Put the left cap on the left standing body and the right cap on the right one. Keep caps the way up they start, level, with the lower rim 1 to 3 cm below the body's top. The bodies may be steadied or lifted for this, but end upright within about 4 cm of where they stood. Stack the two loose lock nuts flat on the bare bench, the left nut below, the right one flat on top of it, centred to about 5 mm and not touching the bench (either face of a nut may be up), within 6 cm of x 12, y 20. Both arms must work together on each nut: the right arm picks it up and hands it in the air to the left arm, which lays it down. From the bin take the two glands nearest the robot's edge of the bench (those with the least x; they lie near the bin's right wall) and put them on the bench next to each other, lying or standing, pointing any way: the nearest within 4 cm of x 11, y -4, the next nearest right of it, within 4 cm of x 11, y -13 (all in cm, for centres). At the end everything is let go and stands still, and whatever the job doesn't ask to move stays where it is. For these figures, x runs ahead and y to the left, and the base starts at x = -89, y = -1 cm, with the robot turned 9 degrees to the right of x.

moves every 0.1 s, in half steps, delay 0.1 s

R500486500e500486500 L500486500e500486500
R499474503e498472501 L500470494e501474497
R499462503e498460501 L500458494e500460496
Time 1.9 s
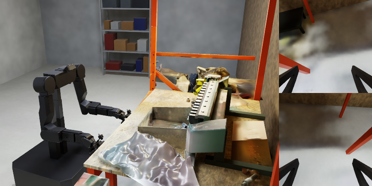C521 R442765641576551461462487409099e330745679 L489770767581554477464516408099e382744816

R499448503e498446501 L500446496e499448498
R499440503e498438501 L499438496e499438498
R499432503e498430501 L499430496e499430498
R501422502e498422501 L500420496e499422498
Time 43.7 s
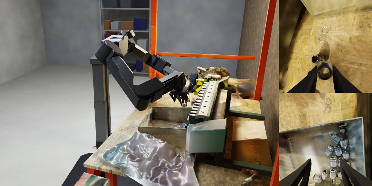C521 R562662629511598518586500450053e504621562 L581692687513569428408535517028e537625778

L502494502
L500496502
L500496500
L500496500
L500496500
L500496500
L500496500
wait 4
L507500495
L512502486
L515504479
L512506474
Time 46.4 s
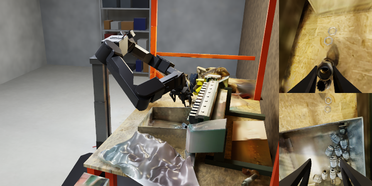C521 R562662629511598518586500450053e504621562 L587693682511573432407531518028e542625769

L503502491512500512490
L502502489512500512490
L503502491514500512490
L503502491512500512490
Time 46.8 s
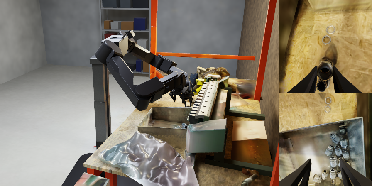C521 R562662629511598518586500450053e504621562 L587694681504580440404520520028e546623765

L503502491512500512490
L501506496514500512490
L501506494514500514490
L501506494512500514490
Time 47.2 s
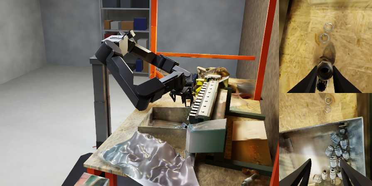C521 R562662629511598518586500450053e504621562 L587694681496586448403509522028e549621760

L505504493507498507490
L503502495
hold
hold
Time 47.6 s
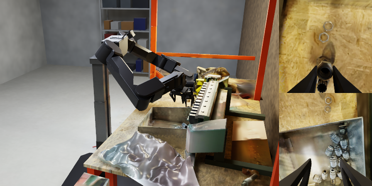C521 R562662629511598518586500450053e504621562 L588695681493588452403504522028e551620756

L497502496
L498502498
L497500496
L497500496
L495500497
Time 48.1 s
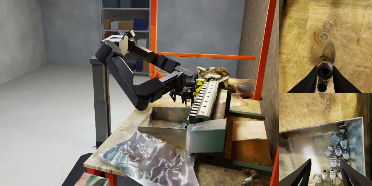C521 R562662629511598518586500450053e504621562 L588695681493588452403504522028e551620756

hold
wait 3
L500502500503500504490
L500506500505502505490
L502510500
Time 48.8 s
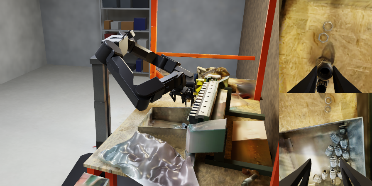C521 R562662629511598518586500450053e504621562 L587696680491588453403502522028e551620755

L506504501
L509502505
L507504507
L507504507
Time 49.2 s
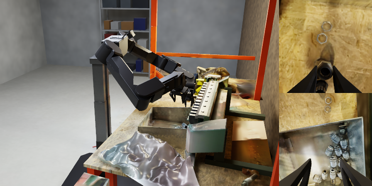C521 R562662629511598518586500450053e504621562 L587697680490588453403501523028e551621753

L505506507
L505506507
L503506508
L503506508
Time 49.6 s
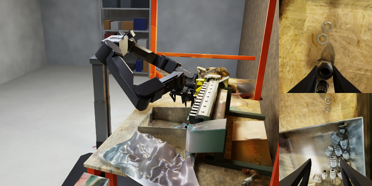C521 R562662629511598518586500450053e504621562 L587697679490587453403501523028e551621753

L503506508
L503506508
L501504508
L501504508
L501504506
L501504506
L501504506
L501502506
L501504506
L501504506
L501504506
L501502506
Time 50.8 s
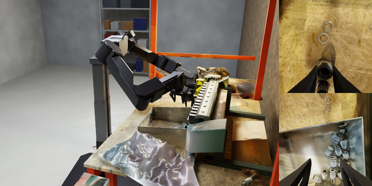C521 R562662629511598518586500450053e504621562 L588697679490588453403501523028e552620752

L499498506
L499492506
L497494505
L497496505
L496496501
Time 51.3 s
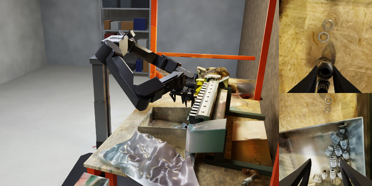C521 R562662629511598518586500450053e504621562 L588697680491589455403501523028e552620752

L496498499
L498498500
L500500500
L501500504
L501502508
L497502507
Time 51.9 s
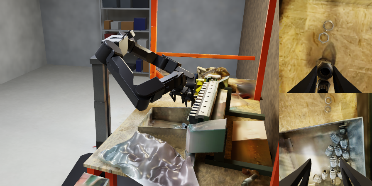C521 R562662629511598518586500450053e504621562 L588697680490588454403501523028e552620752

L495502507
L497502505
L496498499
hold
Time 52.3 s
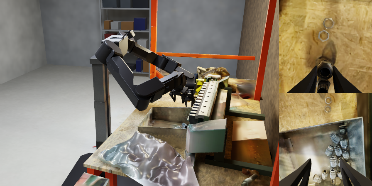C521 R562662629511598518586500450053e504621562 L588698681491589455403502523028e552620752

L496498499
L496498499
L496498499
L496498499
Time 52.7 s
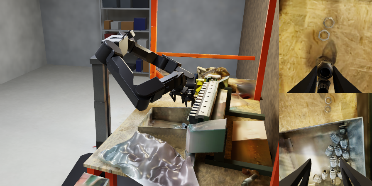C521 R562662629511598518586500450053e504621562 L588698681491589455403501523028e552620752

L496498499
L496498499
L496500499
L496500501
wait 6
L500498500500498500535
L500498500500500500535
L498496498500500500529
L508488499500500498509
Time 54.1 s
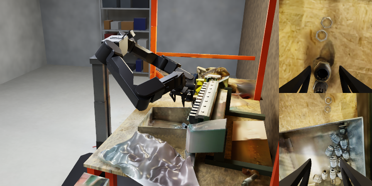C521 R562662629511598518586500450053e504621562 L587700681490589455403500522056e551621752

L508486497
L508488499
L508490499
L506454497
L506418499
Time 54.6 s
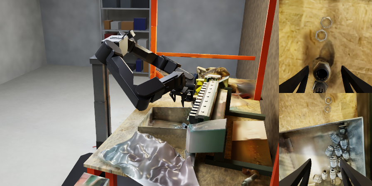C521 R562662629511598518586500450053e504621562 L587699680489589455402499522060e551621753

L514430524497486496500
L523466557499468496500
L511498577502462500500
L494512574498464502500
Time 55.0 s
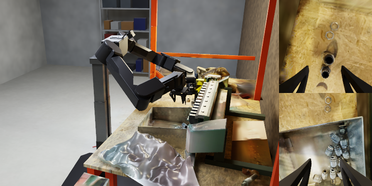C521 R562662629511598518586500450053e504621562 L591688685499589454400502507060e549618762

L488508563498466502500
L496500561498464502500
L498496561498464502500
L499502567498464502500
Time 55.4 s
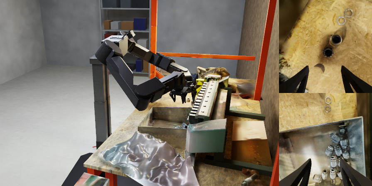C521 R562662629511598518586500450053e504621562 L592689698511589455402502479060e541620774

L496502565498464500500
L497502567500464502500
L494500564498466502500
L500500563498464502500
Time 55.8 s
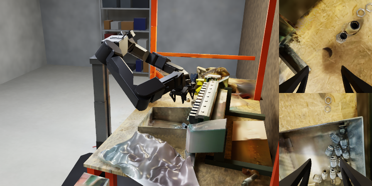C521 R562662629511598518586500450053e504621562 L594689710523588459411501454060e534621784

L498502565500464502500
L499502567500464502500
L496502565498464502500
L499504567500462500500
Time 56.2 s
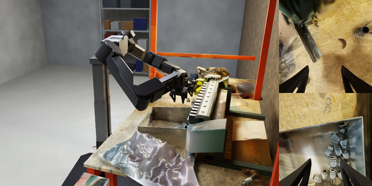C521 R562662629511598518586500450053e504621562 L596688722533588467427501431060e528621790

L498506559500466502500
L496506549498474502500
L499504543500478500500
L495506531500486502500
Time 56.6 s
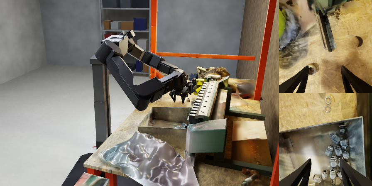C521 R562662629511598518586500450053e504621562 L598689732540588475445501416060e524622793

L494506525500490502500
L496506527500488502500
L494508527500488502500
L494508527500488502500
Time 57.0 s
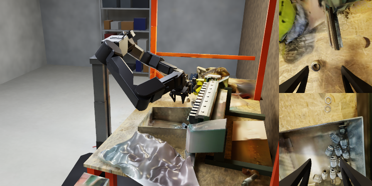C521 R562662629511598518586500450052e504621562 L598690736541588478452500412060e522622794

L496508527500488502500
L496508525500490500500
L496508527500490500500
L494508525502492502500
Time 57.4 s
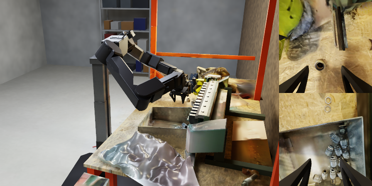C521 R562662629511598518586500450052e504621562 L599690738543588480458500409060e521623794

L493506519502494502500
L494504515
L494504513
L494504511
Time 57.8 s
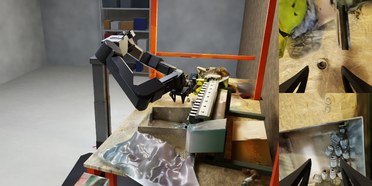C521 R562662629511598518586500450052e504621562 L599691740544588481460500408060e521623795

L494504511
L496502511
L497498507
L499498504
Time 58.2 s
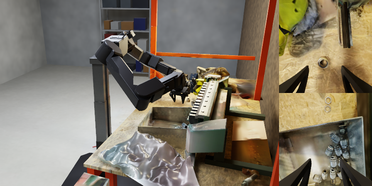C521 R562662629511598518586500450052e504621562 L598692741543588482461501408060e520623795

hold
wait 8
L504516501
L509532503
L507540503
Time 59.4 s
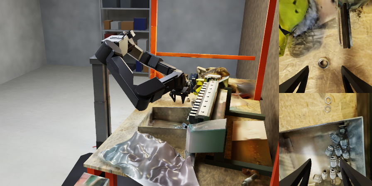C521 R562662629511598518586500450052e504621562 L599692742544588481460501408060e520623795

L504540497
L501536482
L497534480
L496530487
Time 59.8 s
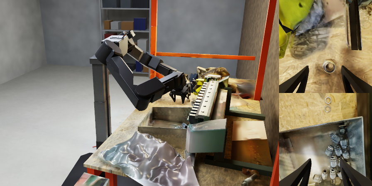C521 R562662629511598518586500450052e504621562 L600697744545588482462501407060e521625794

L498528488
L499524484
L497526482
L497526482
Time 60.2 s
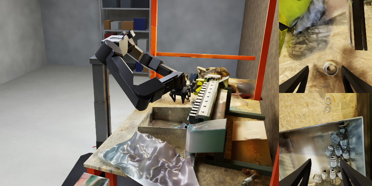C521 R562662629511598518586500450052e504621562 L601700744545588483462501407060e521626793

L495522485
L495518485
L497512482
L497512482
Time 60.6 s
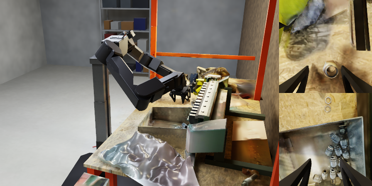C521 R562662629511598518586500450052e504621562 L601701744545588483462501407060e521627792

L497512482
L497512482
L498506486
L499500494
hold
